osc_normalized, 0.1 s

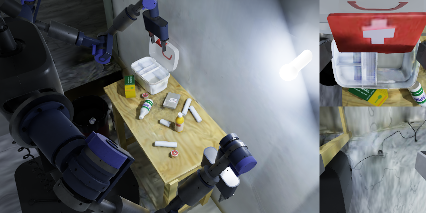R 414 -480 120, -1 0 -100, 0 -100 0, 90. L 582 272 226, 13 3 -99, 18 -98 0, 84. Camera 18 -787 1110, 31 58 -75, 88 -47 0

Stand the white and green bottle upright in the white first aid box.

[0.000, 0.000, 0.000, 0.000, 0.000, 0.000, -1.00, 0.007, 0.006, 0.002, 0.000, 0.000, 0.000, -0.86]
